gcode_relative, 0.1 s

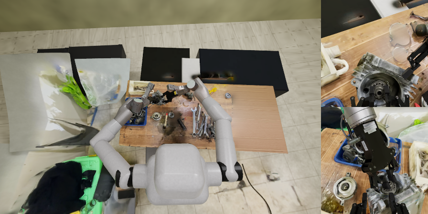R 510 27 147, -12 84 -53, 99 14 0, 40. L 528 89 114, 48 -47 -74, -54 -83 18, 18. Camera 75 59 1220, 32 -1 -95, -6 -100 -1

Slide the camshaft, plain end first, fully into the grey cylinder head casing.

T1 G91 G1 X0.0 Y0.0 Z0.0 A0.0 B0.0 C0.0 S40.7
T2 G91 G1 X-0.3 Y0.1 Z-0.2 A0.0 B0.0 C0.0 S0.0
